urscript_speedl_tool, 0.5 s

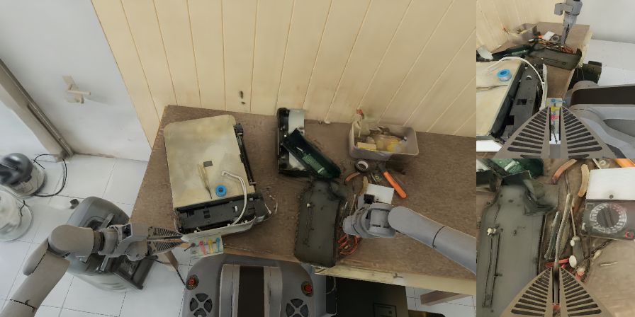R 414 1202 397, 5 97 25, 98 0 -21, 7. L -177 1047 307, 76 62 20, 23 4 -97, 14. Camera 1277, 1 87 50, 100 -1 0

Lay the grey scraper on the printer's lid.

speedl(in_tool([0.004, -0.002, -0.022, 0.00, 0.00, -0.02]), a=5) # right
rq_move(255) # right
speedl(in_tool([0.000, 0.000, 0.000, 0.00, 0.00, 0.00]), a=5) # left
rq_move(225) # left
